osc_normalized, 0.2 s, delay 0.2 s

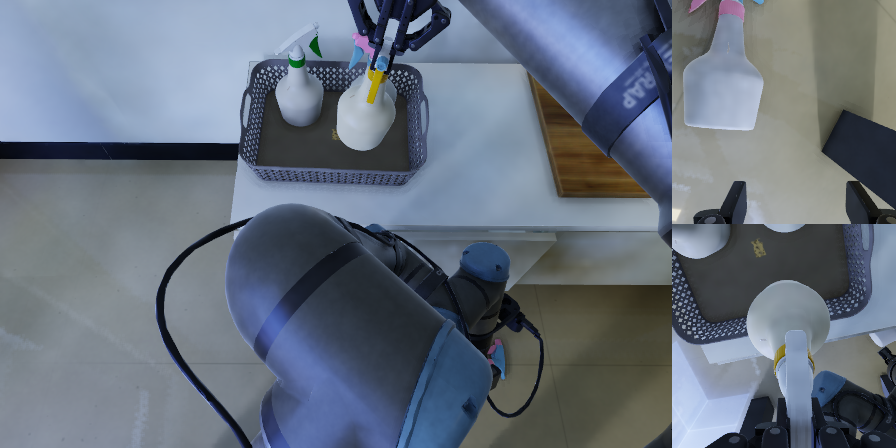R 563 -84 717, -22 18 -96, -29 -95 -11, 14. L 236 -268 214, -42 -7 -90, -79 -46 41, 67. Camera 79 -4 1174, 46 -2 -89, -3 -100 1

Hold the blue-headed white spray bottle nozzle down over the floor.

[0.062, -0.005, -0.029, -0.052, 0.007, -0.091, 0.94, 0.084, -0.157, -0.209, 0.045, -0.249, -0.110, -0.53]
